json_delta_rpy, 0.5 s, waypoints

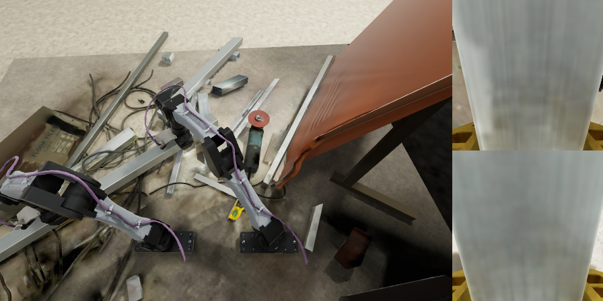R 392 160 72, 9 10 -99, 78 61 13, 52. L 91 552 59, 0 2 -100, 79 62 1, 49. Camera -165 -28 907, 52 0 -85, 1 -100 1

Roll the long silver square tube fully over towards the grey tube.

{"right": {"position": {"x": -7.5, "y": -4.1, "z": 1.4}, "rotation": {"roll": -0.6, "pitch": 1.7, "yaw": 0.8}, "grip": 0.97}, "left": {"position": {"x": -9.1, "y": -4.6, "z": -3.3}, "rotation": {"roll": -1.1, "pitch": 2.4, "yaw": -0.2}, "grip": 0.14}}
